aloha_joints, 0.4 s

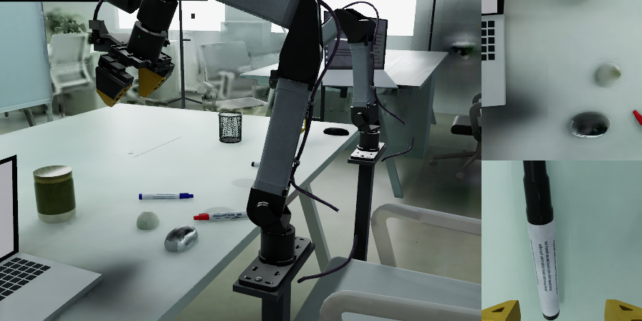R joints -14 97 59 -58 -12 65, 262 -430 52, -4 22 -98, -98 -19 -1, 41. L joints 13 78 98 -84 6 11, 278 447 310, 45 0 -89, 2 -100 1, 93. Camera -296 1189 468, 41 -87 -29, -91 -42 0
[0.226, 1.366, 1.713, -1.461, 0.104, 0.186, 1.00, -0.243, 1.693, 1.036, -1.004, -0.203, 1.132, 0.44]

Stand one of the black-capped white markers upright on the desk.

[0.226, 1.366, 1.713, -1.461, 0.104, 0.186, 1.00, -0.292, 1.788, 1.025, -0.920, -0.307, 1.049, 0.42]
